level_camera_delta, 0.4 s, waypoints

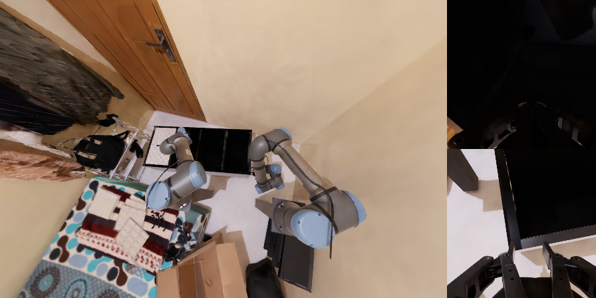R 162 1235 203, -49 86 11, 28 4 96, 45. L -660 1342 663, -44 86 26, -12 24 -96, 1. Camera 1598, -9 94 33, 100 10 0

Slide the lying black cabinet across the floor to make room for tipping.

R500500500500500500499 L492498501500499500499
